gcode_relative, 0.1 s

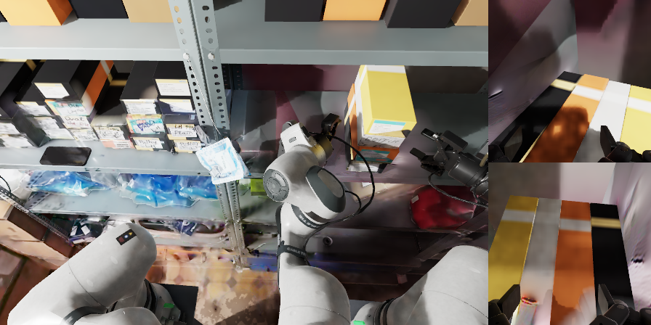R 475 -414 118, 67 74 -5, 3 -9 -100, 89. L 484 -185 118, 77 -49 -41, 43 -8 90, 89. Camera -93 11 806, 55 7 -83, 9 -100 -3

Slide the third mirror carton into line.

T1 G91 G1 X-2.3 Y-0.6 Z0.4 A0.0 B0.0 C0.0 S89.2
T2 G91 G1 X-1.9 Y0.9 Z-0.1 A0.0 B0.0 C0.0 S88.9
